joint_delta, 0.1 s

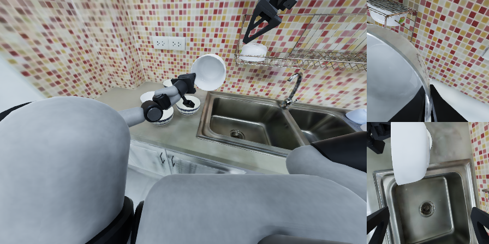R joints 13 136 90 -105 76 68 -70, 474 -136 409, 41 28 -87, 86 -43 27, 89. L joints -35 63 -50 -137 -113 19 -20, 531 19 258, 82 -55 17, 57 77 -29, 5. Torso joints 516. Base. Camera 65 61 438, 70 1 -71, 1 -100 0

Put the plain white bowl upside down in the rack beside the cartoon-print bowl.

R503507510505518517509501 L497474500512474501502495 B500500500
